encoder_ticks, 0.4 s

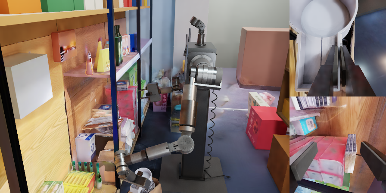R joints 103 -75 -134 -120 -41 72 -35, 432 -239 457, 96 -14 -25, 25 -4 97, 57. L joints -95 -54 95 -66 -76 93 124, 312 546 205, -19 -64 -74, -95 31 -3, 3. Camera 132 1705 1155, 13 -93 -34, -99 -14 0
3216,1191,525,681,1585,2871,1645,57,972,1438,3135,1292,1187,3109,3457,3

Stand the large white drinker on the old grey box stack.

3216,1191,525,681,1585,2871,1645,56,1091,1412,3083,955,1203,3095,3142,0
